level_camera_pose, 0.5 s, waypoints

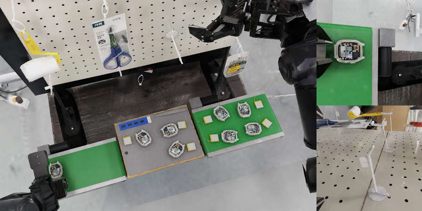R 72 604 518, -94 14 32, 30 -13 95, 107. L -329 1117 232, -11 91 41, 96 0 28, 24. Camera 1198, 0 91 42, 100 0 0
R518651379406514532530487595107 L418779308489591541596500528024

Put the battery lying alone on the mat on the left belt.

L418779308488591541596500528039
